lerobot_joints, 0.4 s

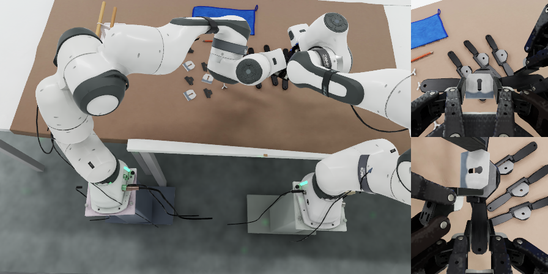R joints 23 -31 1 -156 8 139 -48, 371 -228 149, 17 18 -97, 92 -38 9, 24. L joints -52 10 -15 -116 60 149 -81, 390 -156 171, 62 -27 -74, -43 -90 -4, 44. Camera -299 25 1114, 37 2 -93, 7 -100 1
{"right_j1.pos": 23.2, "right_j2.pos": -31.4, "right_j3.pos": 1.3, "right_j4.pos": -155.9, "right_j5.pos": 8.4, "right_j6.pos": 138.7, "right_j7.pos": -48.1, "right_grip.pos": 27, "left_j1.pos": -52.2, "left_j2.pos": 10.0, "left_j3.pos": -14.9, "left_j4.pos": -116.4, "left_j5.pos": 60.2, "left_j6.pos": 148.9, "left_j7.pos": -80.6, "left_grip.pos": 50}

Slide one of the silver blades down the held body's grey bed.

{"right_j1.pos": 23.1, "right_j2.pos": -31.4, "right_j3.pos": 1.3, "right_j4.pos": -155.9, "right_j5.pos": 8.4, "right_j6.pos": 138.7, "right_j7.pos": -48.1, "right_grip.pos": 1, "left_j1.pos": -53.1, "left_j2.pos": 12.1, "left_j3.pos": -14.7, "left_j4.pos": -112.6, "left_j5.pos": 61.4, "left_j6.pos": 146.1, "left_j7.pos": -83.3, "left_grip.pos": 4}
